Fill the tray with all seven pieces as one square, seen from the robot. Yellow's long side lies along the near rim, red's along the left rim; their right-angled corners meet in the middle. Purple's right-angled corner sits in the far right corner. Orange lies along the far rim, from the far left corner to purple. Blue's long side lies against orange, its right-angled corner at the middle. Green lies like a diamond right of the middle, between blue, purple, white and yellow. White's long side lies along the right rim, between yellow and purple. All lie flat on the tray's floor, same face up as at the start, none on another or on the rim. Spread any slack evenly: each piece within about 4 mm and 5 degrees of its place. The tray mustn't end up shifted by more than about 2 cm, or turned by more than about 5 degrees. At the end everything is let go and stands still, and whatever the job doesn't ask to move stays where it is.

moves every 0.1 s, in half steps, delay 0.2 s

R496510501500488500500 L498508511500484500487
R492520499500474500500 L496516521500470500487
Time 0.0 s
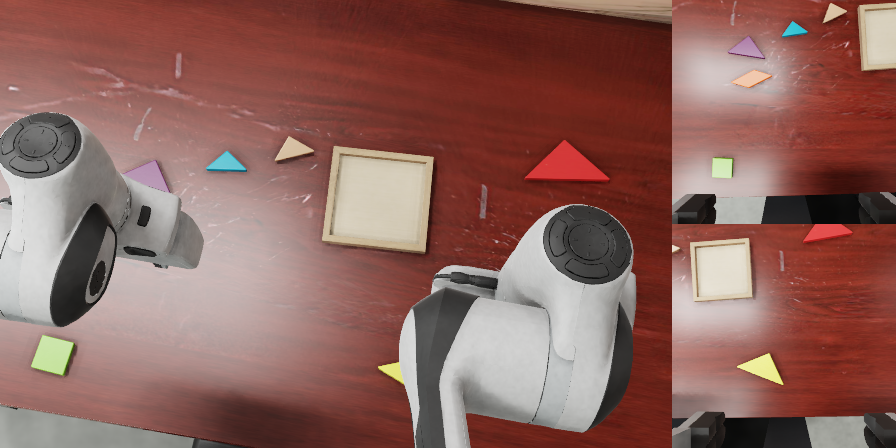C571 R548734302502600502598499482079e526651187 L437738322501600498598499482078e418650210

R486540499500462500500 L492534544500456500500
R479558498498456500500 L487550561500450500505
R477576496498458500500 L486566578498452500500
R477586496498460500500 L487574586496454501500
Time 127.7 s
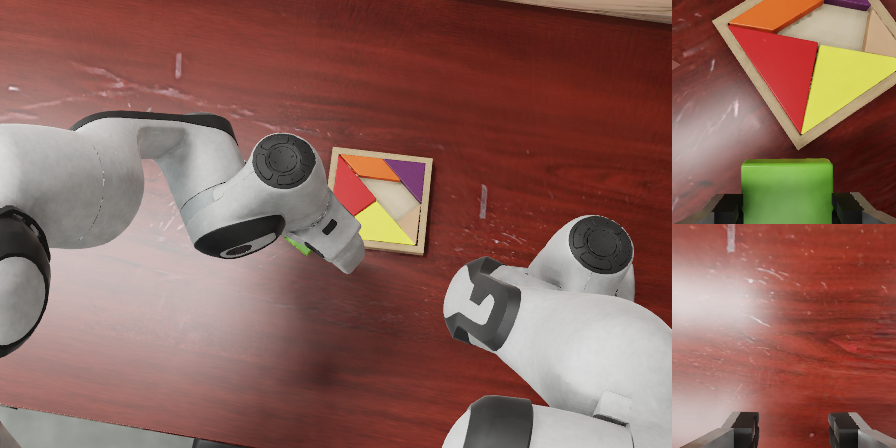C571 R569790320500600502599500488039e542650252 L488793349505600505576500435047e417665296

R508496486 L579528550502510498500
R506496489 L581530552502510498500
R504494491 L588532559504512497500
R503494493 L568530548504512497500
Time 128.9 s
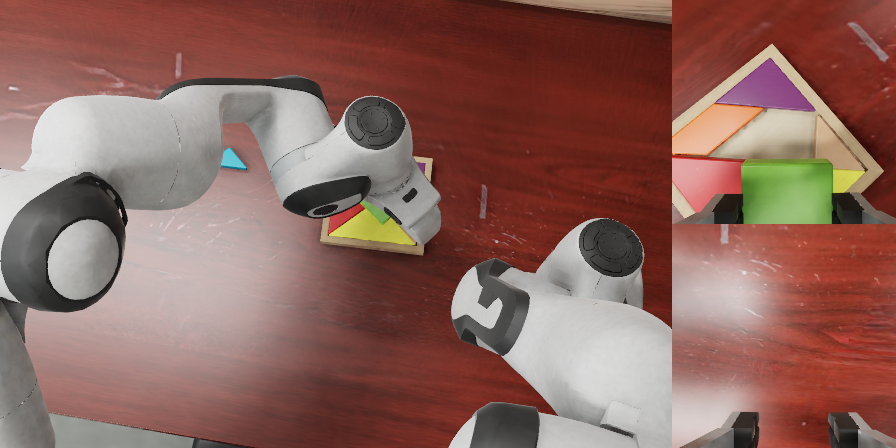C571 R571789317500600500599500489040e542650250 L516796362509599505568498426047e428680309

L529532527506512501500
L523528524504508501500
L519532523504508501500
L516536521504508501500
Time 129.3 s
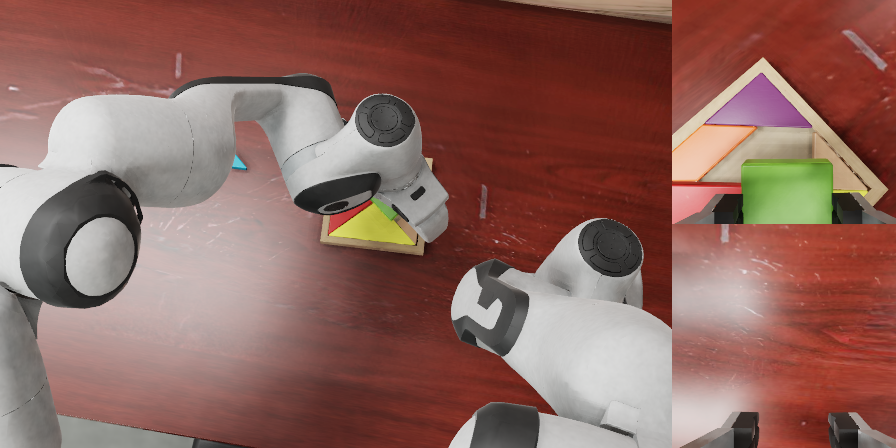C571 R571789317500600500599500489040e542650250 L520797364510599505565498424047e431683311

L514538522506510501500
L514536520506510501500
L512532518506508501500
L512528518506506501500
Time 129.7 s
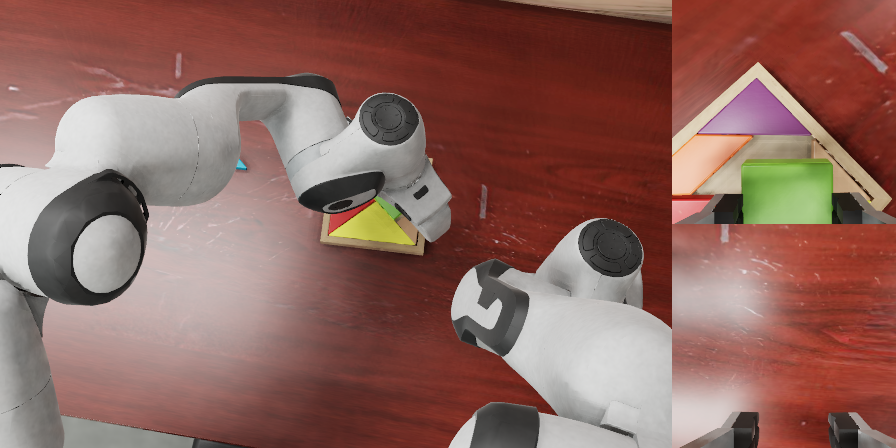C571 R571789317500600500599500489040e542650250 L521799365510599505563498422047e432685312

L509524517506506501500
L507522517506506501500
L507522517506506501500
L509520515
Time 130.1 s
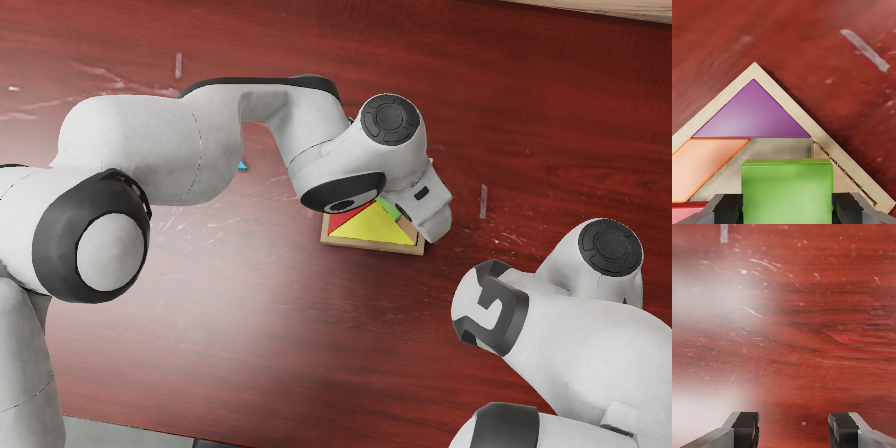C571 R571789317500600500599500489040e542650250 L521800365510599505562498422047e432686313

L508516509
L507508505
L503502504
L500496502
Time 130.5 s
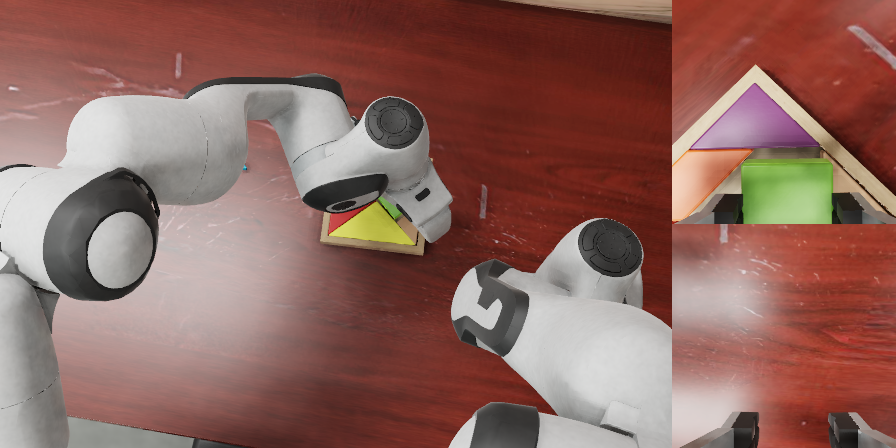C571 R571789317500600500599500489040e542650250 L522803366509599507560500420047e433688313

L498494500
L498494498
L495496497
L495496497
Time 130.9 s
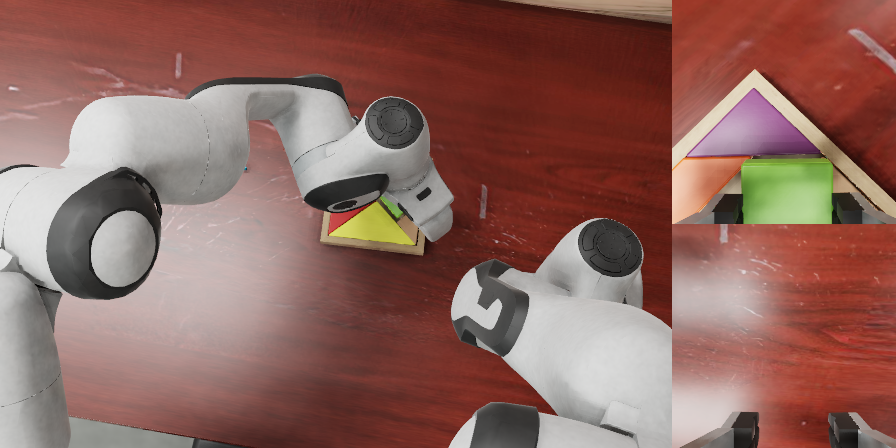C571 R571789317500600500599500489040e542650250 L523803367510599507560500420047e434689314

L495496497
L495496497
L495496497
L495496497
L495496497
L495496497
L495496497
L495496497
L497496496
L497498496
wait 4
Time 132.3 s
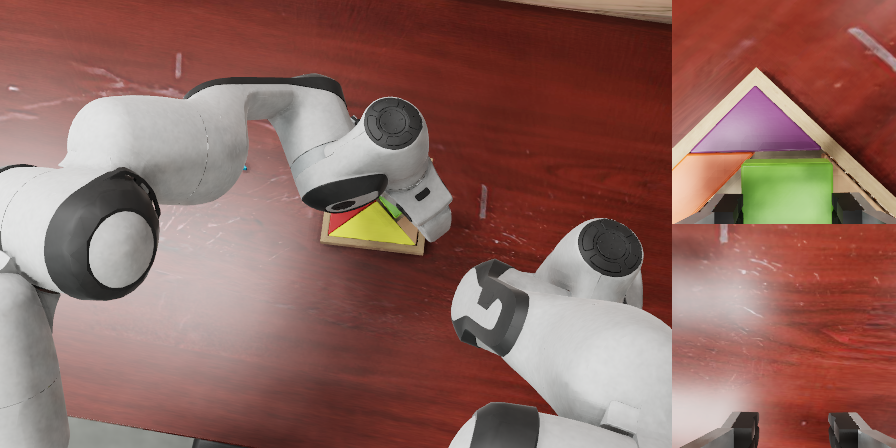C571 R571789317500600500599500489040e542650250 L522803367509599507560500420047e433688314

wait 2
L502502502
L504504501
L504506501
L504510501
L505512503
L507514503
L507518505
L507520505
L507522505
L509524504
L509524502
L511524502
L511522502
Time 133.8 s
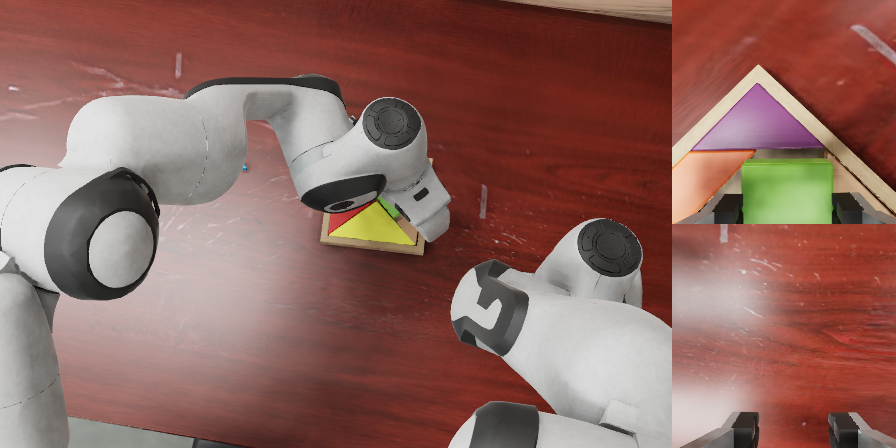C571 R571789317500600500599500489040e542650250 L522803367509599507560500420047e433688314

L511520502
L511520504
L511520504
L511518504
L511512506
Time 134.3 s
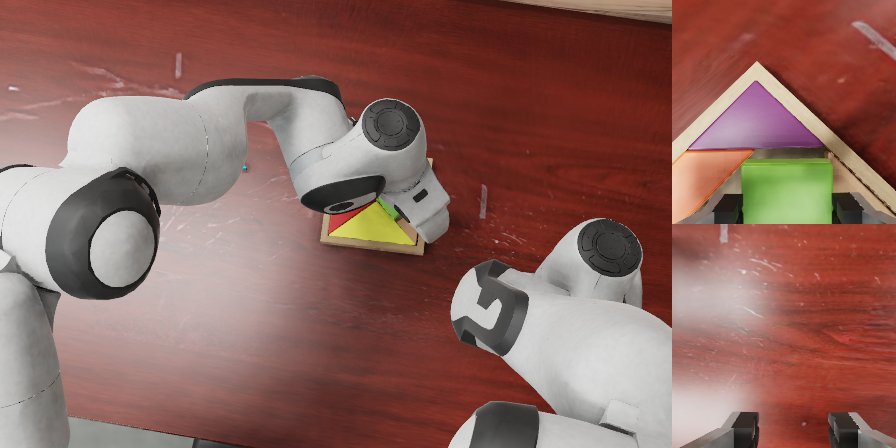C571 R571789317500600500599500489040e542650250 L522804367509599507560500420047e433689314

L510506508
L505506507
L503506504
L500504502
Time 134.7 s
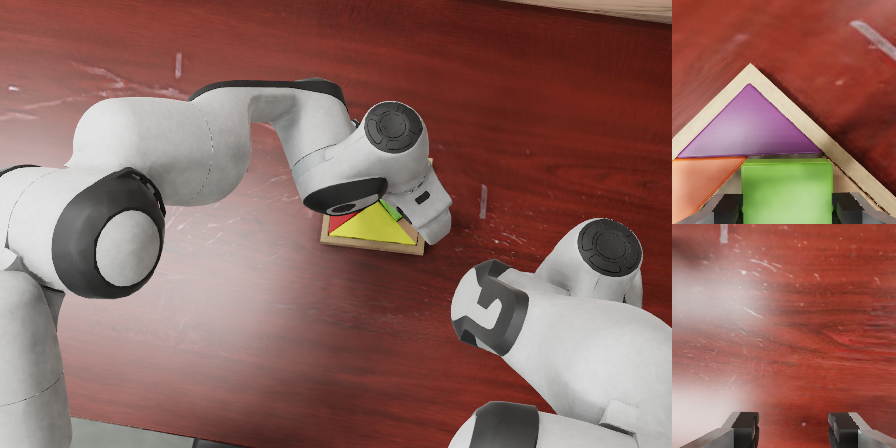C571 R571789317500600500599500489040e542650250 L523805367510599507560500420047e434690314

hold
L498496502
L498496500
L498496500
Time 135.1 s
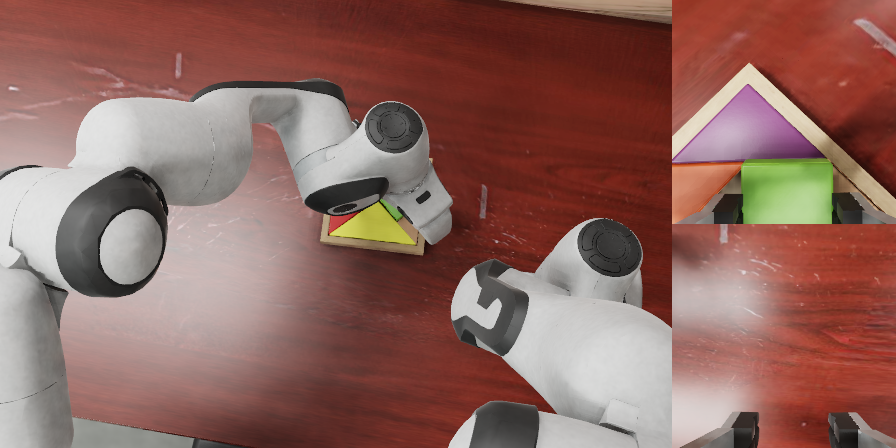C571 R571789317500600500599500489040e542650250 L523807367510599507560499420047e434691315

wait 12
L499496496
L499496496
L499496494
L497498493
L497498493
L496500491
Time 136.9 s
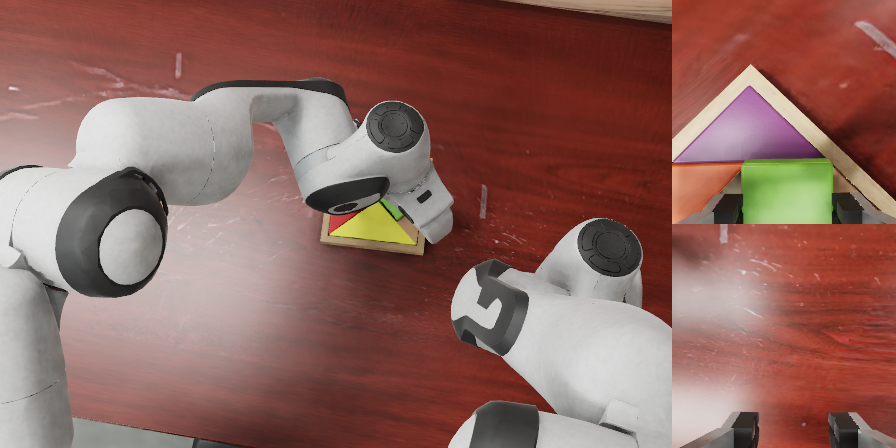C571 R571789317500600500599500489040e542650250 L523806367510599507560500420047e435691315

L496500491
L496500489
L496500489
L496500489
L496500489
L496500489
L496500491
L497498493
L497498496
hold
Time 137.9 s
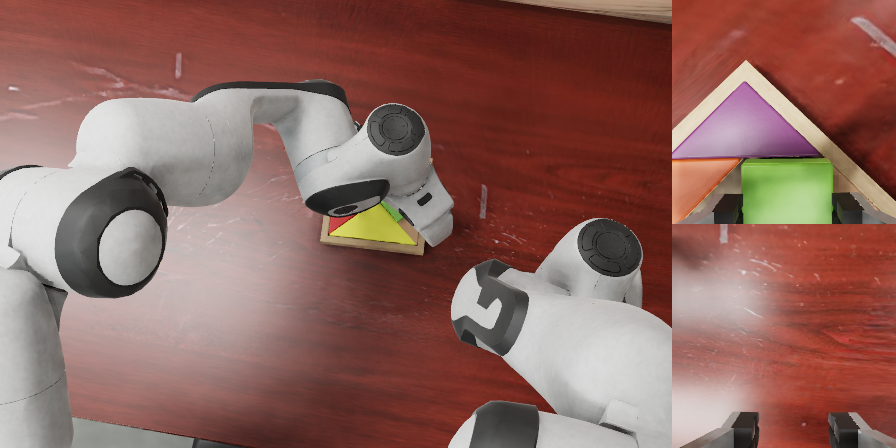C571 R571789317500600500599500489040e542650250 L523806366509599507560500420047e435691315

hold
hold
hold
hold
